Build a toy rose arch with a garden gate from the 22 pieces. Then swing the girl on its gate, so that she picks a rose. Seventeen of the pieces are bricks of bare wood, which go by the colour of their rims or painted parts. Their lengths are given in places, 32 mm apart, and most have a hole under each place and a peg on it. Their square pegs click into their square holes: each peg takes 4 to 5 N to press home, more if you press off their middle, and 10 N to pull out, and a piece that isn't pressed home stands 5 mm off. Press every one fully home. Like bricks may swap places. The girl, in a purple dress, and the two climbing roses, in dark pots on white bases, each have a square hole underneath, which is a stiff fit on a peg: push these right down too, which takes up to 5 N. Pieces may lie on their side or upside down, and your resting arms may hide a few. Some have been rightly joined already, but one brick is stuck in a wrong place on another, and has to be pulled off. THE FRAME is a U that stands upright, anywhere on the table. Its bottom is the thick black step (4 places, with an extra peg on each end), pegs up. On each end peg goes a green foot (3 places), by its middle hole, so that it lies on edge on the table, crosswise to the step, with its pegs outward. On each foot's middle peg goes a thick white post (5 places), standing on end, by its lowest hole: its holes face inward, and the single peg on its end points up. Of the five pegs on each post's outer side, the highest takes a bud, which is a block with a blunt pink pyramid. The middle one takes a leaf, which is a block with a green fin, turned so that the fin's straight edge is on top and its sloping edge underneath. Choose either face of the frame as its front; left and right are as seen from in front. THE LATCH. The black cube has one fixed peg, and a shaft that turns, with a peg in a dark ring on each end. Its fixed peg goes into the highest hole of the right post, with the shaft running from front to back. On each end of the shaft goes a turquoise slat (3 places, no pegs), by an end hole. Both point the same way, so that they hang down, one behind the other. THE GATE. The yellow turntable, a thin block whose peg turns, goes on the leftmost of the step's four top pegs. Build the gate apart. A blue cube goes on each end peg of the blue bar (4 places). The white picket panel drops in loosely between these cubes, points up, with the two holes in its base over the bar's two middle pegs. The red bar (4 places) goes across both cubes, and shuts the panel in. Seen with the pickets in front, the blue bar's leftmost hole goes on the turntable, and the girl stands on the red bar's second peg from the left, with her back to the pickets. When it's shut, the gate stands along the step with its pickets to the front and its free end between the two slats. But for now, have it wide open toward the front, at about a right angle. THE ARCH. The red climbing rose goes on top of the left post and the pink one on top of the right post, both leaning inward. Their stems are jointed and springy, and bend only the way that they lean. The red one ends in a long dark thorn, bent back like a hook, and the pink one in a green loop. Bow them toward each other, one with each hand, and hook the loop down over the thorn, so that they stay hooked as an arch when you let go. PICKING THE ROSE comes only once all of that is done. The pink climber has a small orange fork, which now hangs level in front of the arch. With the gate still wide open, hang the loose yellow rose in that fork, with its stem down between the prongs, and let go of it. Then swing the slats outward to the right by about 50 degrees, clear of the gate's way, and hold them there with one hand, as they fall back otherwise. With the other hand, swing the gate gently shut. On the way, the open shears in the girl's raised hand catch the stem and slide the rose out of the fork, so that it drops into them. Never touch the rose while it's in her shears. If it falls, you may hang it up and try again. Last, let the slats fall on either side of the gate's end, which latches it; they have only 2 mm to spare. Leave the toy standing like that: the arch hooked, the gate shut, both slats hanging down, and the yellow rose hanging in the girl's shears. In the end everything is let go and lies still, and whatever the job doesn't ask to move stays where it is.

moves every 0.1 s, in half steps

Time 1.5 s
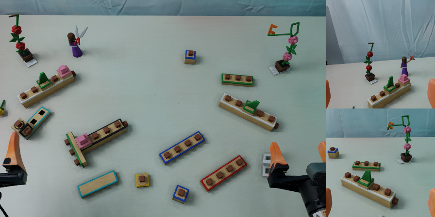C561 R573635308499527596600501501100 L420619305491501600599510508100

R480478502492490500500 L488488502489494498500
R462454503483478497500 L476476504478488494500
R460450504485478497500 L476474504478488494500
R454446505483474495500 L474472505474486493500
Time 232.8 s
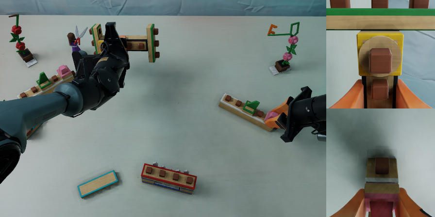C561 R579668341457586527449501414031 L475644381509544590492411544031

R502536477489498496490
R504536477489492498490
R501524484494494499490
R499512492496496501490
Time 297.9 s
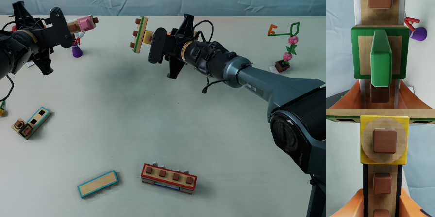C561 R506649389464557573521428566031 L433633382494562578527577442031

R495452515528472499490 L574476494521528492490
R494456511527472501490 L581480487521532492490
R494458509524476499490 L573482486519528490490
R494460503524472499490 L578482481519530490490
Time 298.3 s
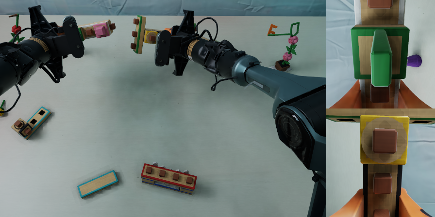C561 R506646390454550573511421561031 L444632380508555583522580445031

R494462499524470497490 L581482474518532488490
R493464497522472498490 L575482476514530487490
R495466493520470500490 L580486469513532485490
R495468487520468500490 L582488462513534483490
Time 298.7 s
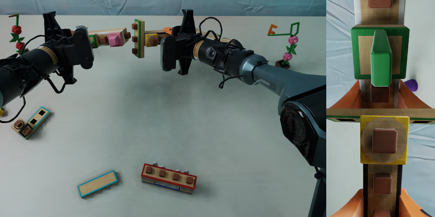C561 R506645389444545569499416554031 L455632376523549584517583447031

R495470487518470501490 L578490461512530486490
R496474480518468501490 L579490454513530483490
R497476476518466501490 L580490450513532483490
R497476476516468501490 L572488452513530483490
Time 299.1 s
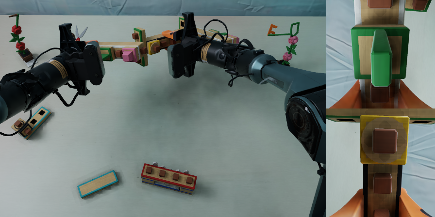C561 R506645385433542561489413547031 L466633369540543581515584448031

R498478470516468499490 L571486448513530483490
R501480463514466499490 L572486441513530481490
R502482465513468502490 L569486444513528481490
R500478478511480504490 L564486443514526479490
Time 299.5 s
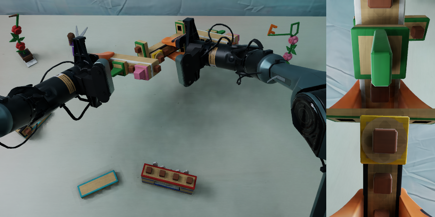C561 R506645379424540550480411541031 L477633360555536575513585450031

R500476492509490504490 L557484446516522479490
R500476500507496505490 L550484452517520481490
R501474504505498505490 L538486462513514483490
R501474504505500505490 L535492479512510488490
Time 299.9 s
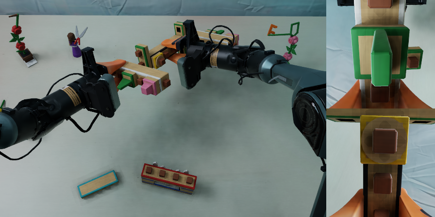C561 R506646378422540548478411539031 L484631353565525572515588455031

R501474504505500505490 L531500490512506490490
R501474506505500505490 L528504497510504490490
R499474506505500505490 L524502497508502490490
R499474506505500505490 L520500500505500493490
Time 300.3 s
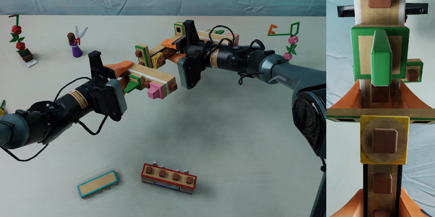C561 R506646378422540548478411539031 L488632353567520572517590459031

R501474506505500505490 L517500505503500493490
R499474506505500505490 L516498507
R499474506505500505490 L516496511503502495490
R501474506505500505490 L514490508503502495490
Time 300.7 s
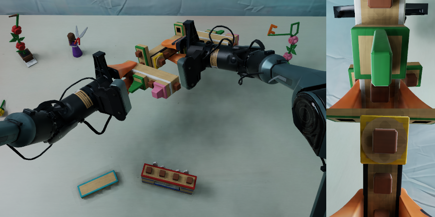C561 R506646378422540548478411539031 L489633355566520572517590459031

R501474506505500505490 L509490502503502495490
R499472506505500505490 L506492499503502495490
R499472506505500505490 L506494499
R501474506505500505490 L506492499
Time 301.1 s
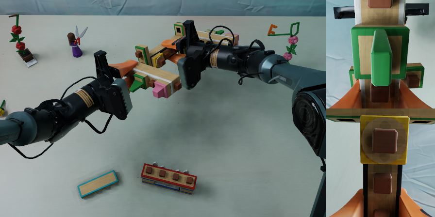C561 R506646378422540548478411539031 L490633355566520572517590460031

R501472506505502505490 L506492499501502494490
R499472506505502505490 L506490499501502494490
R499472506505500505490 L506490499501502494490
R501472506505500505490 L506492499501502494490
R499472506505502505490 L506492499501502494490
R499472506505502505490 L506492499501502494490
R499472506505500505490 L506492499501502494490
R499472506505502505490 L506492499501502494490
R501472506505502505490 L506492499
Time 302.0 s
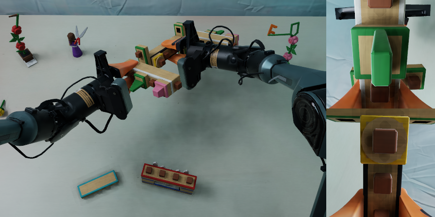C561 R506646378422540548478411539031 L490633355567518572518590460031

R501472506505502505490 L504494497
R499472506505502505490 L502496498
R499472506505502505490
R499472506505500505490
R499472506505502505490
R499472506505502505490
R499472506505500505490
R499472506505502505490
R500472508505502505490
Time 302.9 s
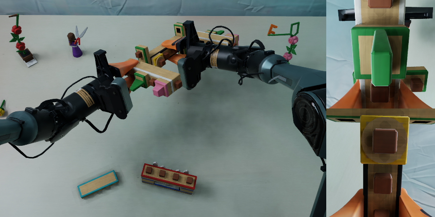C561 R506646378422540548478411539031 L490632355567518572519590460031

R499472506505502505490
R499472506505502505490
R499472506505502505490
R500472508505502505490
R499472506505502505490
R499472506505500505490
R499474506505500505490
R499472506505502505490
R499472506505502505490
R499474506505500505490
R499474506505500505490
R499472506505502505490
R499472506505502505490
R499474506505500505490
R499472506505500505490
R499472506505502505490
R499472506505502505490
R499474506505500505490
R499472506505500505490 L502508498
R499472506505502505490 L501512496498500498490
R499472506505502505490 L501514496
R499472506505500505490 L500520498498500498490
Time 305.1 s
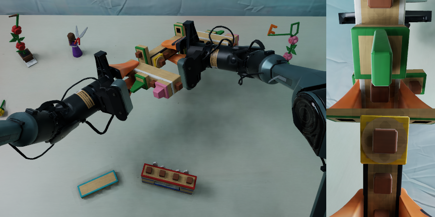C561 R506646378422540548478411539031 L491632354568517571520589460031

R501472506505500505490 L498524498496500499490
R499472506505502505490 L498524498
R499472506505502505490 L499520504
R499474506505500505490 L501516508
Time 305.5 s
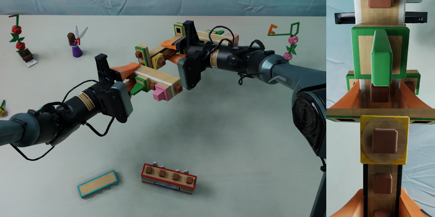C561 R506646378422540548478411539031 L491634353569517570520589459031

R499474506505500505490 L501514508
R499472506505502505490 L500510508
R499472506505502505490 L500508508
R499474506505500505490 L500506508
R499472506505500505490 L500506508
R499472506505502505490 L500504508
R499474506505502505490 L500506508
R499474506505500505490 L500506508
R499474506505500505490 L500504508
R499472506505502505490 L500504508
R499472506505502505490 L500504508
R499474506505500505490 L500504508
R499474506505500505490 L500504508
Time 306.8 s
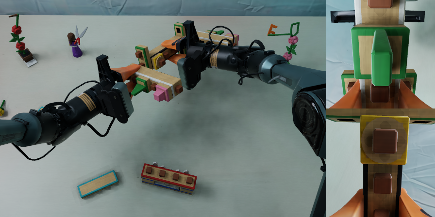C561 R506646378422540548478411539031 L491635354569517570520588458031

R499472506505500505490 L499504506
R499474506505500505490 L499504504
R499474506505502505490
R499472506505502505490
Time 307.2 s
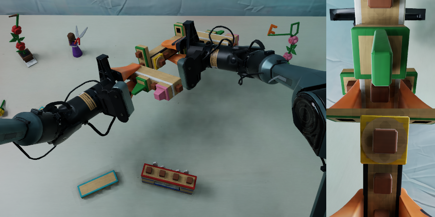C561 R506646378422540548478411539031 L491636354568518571520589458031

R499474506505500505490
R499474506505500505490
R499472506505500505490
R499474506505500505490
R499472506505500505490
R499472506505502505490
R499474506505500505490
R499474506505500505490
R499472506505500505490 L501498504
R499474506505500505490 L501496508500502498490
R499474506505500505490 L501498508
R499474506505500505490 L503500506
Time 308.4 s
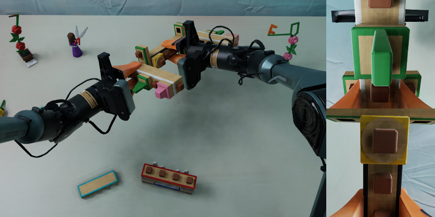C561 R506646378422540548478411539031 L492635355569517571521589459031

R501472506505502505490 L503502504
R499472506505500505490 L503502506
R501474506505500505490 L505506503
R501474506505502505490 L504508501
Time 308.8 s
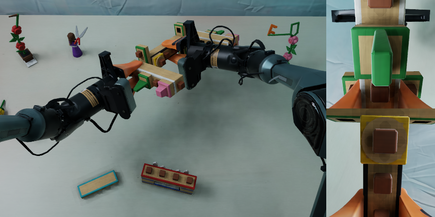C561 R506646378422540548478411539031 L493635356569517570521589459031

R499476506505500505490 L506506499
R497476505505500503490 L504500499
R499476504505500503490 L502496502
R499476504505500503490 L501494504
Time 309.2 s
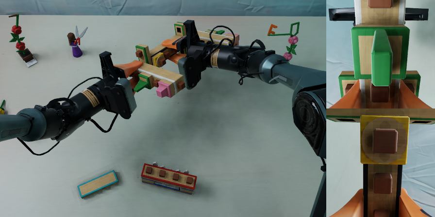C561 R506646378422540548479411539031 L493636356569517570520589458031

R499476504505500503490 L499494504
R499476504505500503490 L497496505
R499476504505500503490 L498500502
R499476504505500503490 L500502500
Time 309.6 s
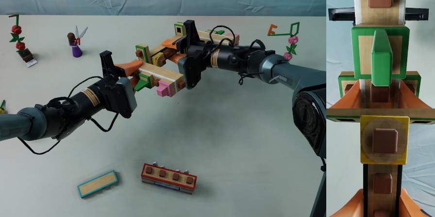C561 R506646378422540548479411539031 L493636357569517570520589458031

R499476504505500503490 L502500500
R499476504505500503490 L504498499
R499476504505500503490 L504498499
R499478504
R499480504
R499484504
R498486502
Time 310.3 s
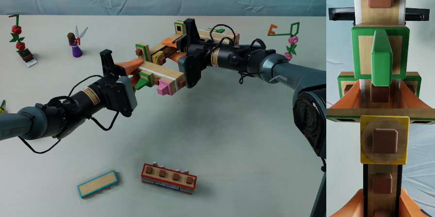C561 R506645378422539549479410538031 L493635357569516571521589459031

R498488502 L500504498
R498488502 L500504498
R498488502 L500504498
R498488502 L500504498
R498488502
R498488502
R498488502
R498488502
R498490500
R498490500
R498490502
R498490502
R498490500
R498490500
R500490502
R498490500
R498490500
R500490502
R500490502
R498490502
R498490500
R500492500
R498494500
R498494500
R498494500
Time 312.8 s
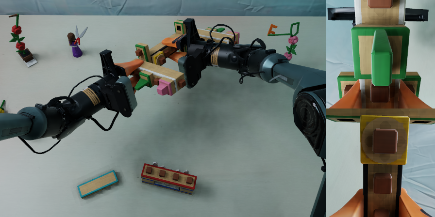C561 R506645378422539548478410537032 L493635357569517570521588458031

R498494500
R500494500
R500494500
R498494500
R500494500
R500494500
R498494500
R498494500
R500494500
R500494500
R500494500
R498494500
R498494500
R500494500
R500494500
R498494500
R500494500
R500494500
R498494500
R498494500
R500494500
R500494500
R498494500
R498494500
R500494500 L502502502
R500494500 L505506503
R498494500 L507508505
R498494500 L509510506
R493492495499498504490 L509510506
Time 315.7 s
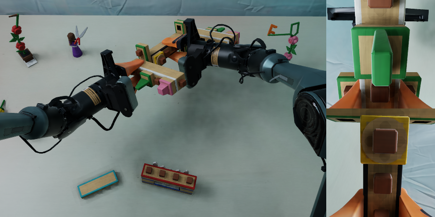C561 R506645379422539549478410537032 L494635358569516570522588459031

R486492488497496507490 L509508504
R481490483497494507490 L507508503
R474488479497492507490 L506508501
R471486475498490509490 L508508500500502502490
R466486472498488509490 L508508500
R461484467498486509490 L510508500
R456482462498484511490 L510506500
R451480458498482511490 L510506500
R446478453498480511490 L512506500
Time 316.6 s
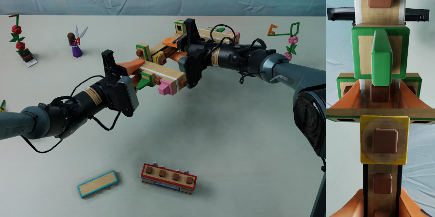C561 R506645378422539549478410537032 L494636358569516571522589459031

R442478450498478511490 L512506500
R437476447498476513490 L514506499500504502490
R441476448498476513490 L514506499
R444476450500478510490 L514506499
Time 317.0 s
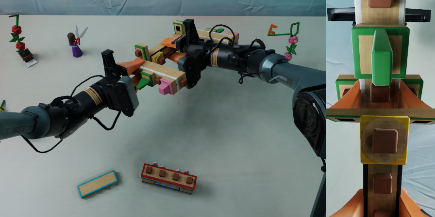C561 R506645378422539548478410538032 L494635358569516571522589459031

R444476450502478512490 L512506500
R444476450505478513490 L512506500498504498490
R444476450502476510490 L512506500500504502490
R442476450499476506490 L512506500503504504490
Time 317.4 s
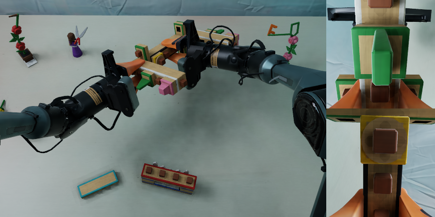C561 R506645378422539548479410538032 L494636358569516571522589459031

R442474452500476508490 L512506500
R442474452502476510490 L512504500500502502490
R454476462502482510490 L510504500
R466478472501486508490 L508504500
R464478470501486508490 L508504500
R471480477501488508490 L506504501
R479482484501492506490 L506504499
R484484489501494506490 L504504499498502500490
R484484489501494506490 L504504501
R488484492503494506490 L502506502
R493486495503496506490 L502504502
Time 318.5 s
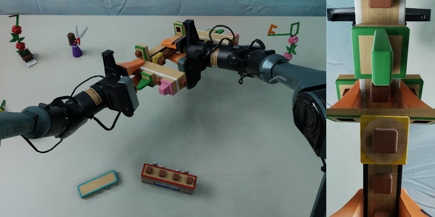C561 R506645378422540548478410538032 L494636358569516571521589459031

R496488499503498504490 L502506500
R496488501501500504490 L502506500
R501490504 L500506500498500502490
R501490504 L500506500
R501490504 L500506500
R501490504 L502506500
R501490504 L502506500
R499490504 L500506500
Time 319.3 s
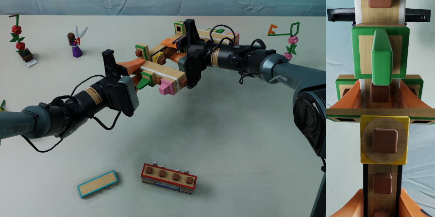C561 R506645378421539548478410538032 L494635358569516570521589459031

R498492502 L500508498
R498494502 L500510498
R498494500 L500510498
R498494500 L500510498
R498494502 L500510498
R498494502 L500510498
R498494500 L500510498
R498494500 L500508498
R498494500 L500508498
R498494502 L500508498
R498494500 L500508498
R498494502 L500508498
R498494500 L500508498
R498494500 L500508498
R498494500 L498508498
R498494502 L500508498
R498494502 L498506500
R498494500 L498506500
R498494500 L498506500
R498494500 L498506500
R498494500 L498506500
R500494500 L498506500498500500523
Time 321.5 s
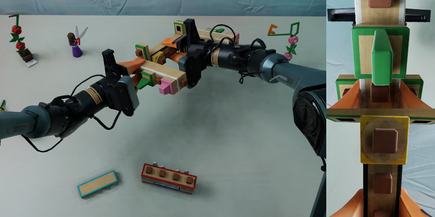C561 R506645378421539548479410538032 L494635358569516570521589459033

R500494500 L498506500498498500523
R500496500 L498506500498498500519
R500502500
L498496502
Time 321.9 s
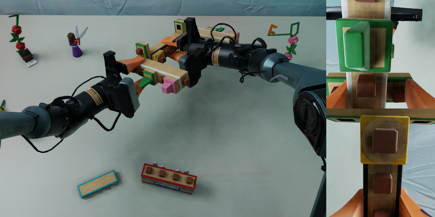C561 R506644378421538548480410538032 L494637357569518570520589458054

L498496502
L498496502
R510498529501518496490 L486494488
R517494558503532495490 L473492477
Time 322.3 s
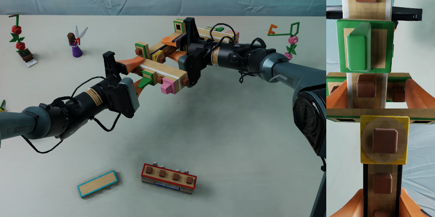C561 R505644379422538549479409537032 L493637357568518571520588457054

R519494557503532495490 L475490476
R536492573501542496490 L470476461
R550494582498550498490 L465470444504506499500
R546500571497544496490 L470468451504506499500
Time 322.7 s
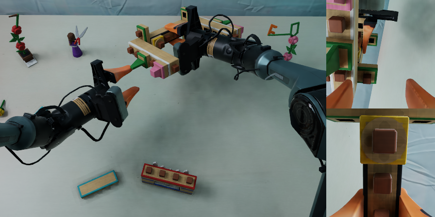C561 R509640390433536565487408538031 L487638350568522570519587454054

R540514551495536493490 L488432478509504496500
R534526538493530487490 L500398502511500492500
R529532535493530485490 L506382509511500492500
R533536536489536484490 L506404511513502491500
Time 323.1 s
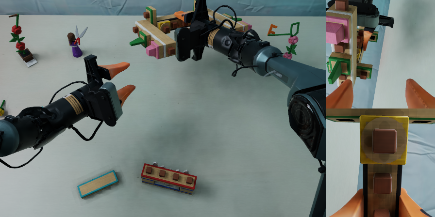C561 R514638398446537576495409541031 L486630349568523569518587454054

R540542537484540483490 L505432507513502493500
R544552530478542482490 L505452505511502494500
R547560522474542482490 L503454506511500494500
R544566508468540484490 L503452506513502491500
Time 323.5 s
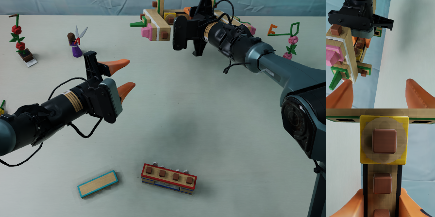C561 R521641404467546582504413550031 L486629349568524569518586453054

R538570497466536484490 L505450505515502491500
R529574482462532485490 L505450505515502491500
R523576471459530485490 L505450505515502491500
R516578458455526486490 L505450505515502491500
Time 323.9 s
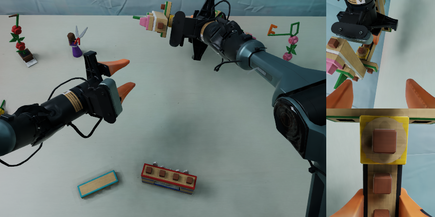C561 R525647402484561578515424563031 L486629349568524569517586453054

R508578448451522487490 L505450505515502491500
R500578437449516487490 L505450505515502491500
R494578428447512490490 L505456503513502491500
R486576417447508490490 L503470504509502494500
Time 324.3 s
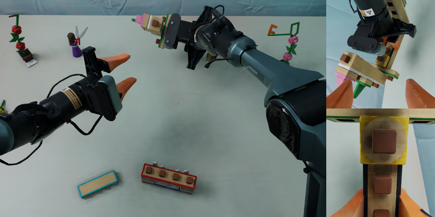C561 R524655394492578561526442577031 L487624349569519569520588456054

R479574410445504490490 L500484502
R487560433459498489490 L498492502
R485554430462494491490 L498494502
R481552422458492492490 L500494502
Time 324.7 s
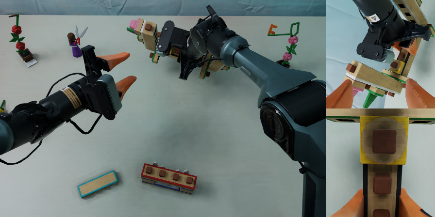C561 R520660384491589545530460586031 L487623349569518570520588457054

R487548431464492491490 L500494502
R481548422460490491490 L500494500
R475548413456488492490 L500494500
R481544420460486491490 L500494500
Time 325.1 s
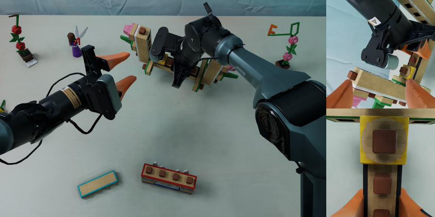C561 R514662374488595528532477592031 L487623349569518570520588457054

R480544416462484493490 L500494500
R482542418462484493490 L500494500
R485540421464484493490 L500496500
R494538434470484491490
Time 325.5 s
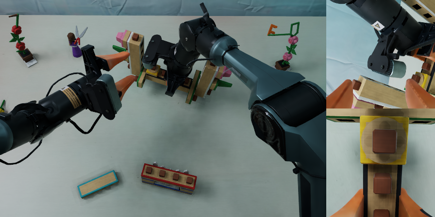C561 R509664365484598514530491595031 L487623349570518570520588457054

R500544445476486490490
R503548453480486490490
R506550456479486488490
R510550455481486487490
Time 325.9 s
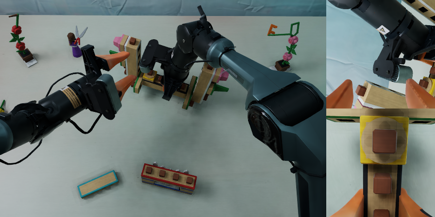C561 R507666363482598509529497596031 L487623349570517570521588458054

R513544459483486487490
R513542463486486488490
R516546464486486488490
R516552466487488486490
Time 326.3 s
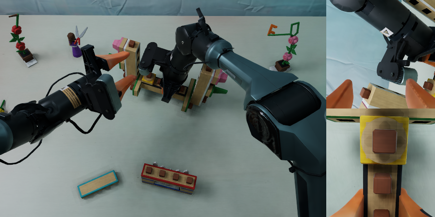C561 R507668361482598507528498596031 L487623349570517570520588458054

R518554468487488486490
R517550470488488488490
R517542470490488488490
R519536470490488488490
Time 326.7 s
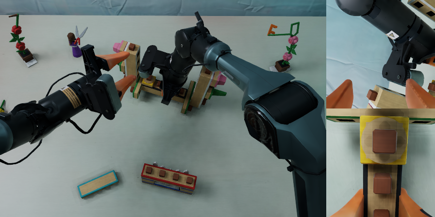C561 R507670361482598507529499596031 L487623349570517570520588458054

R519534470490488488490
R516532468490488488490
R516532468490488488490
R519532470488488488490
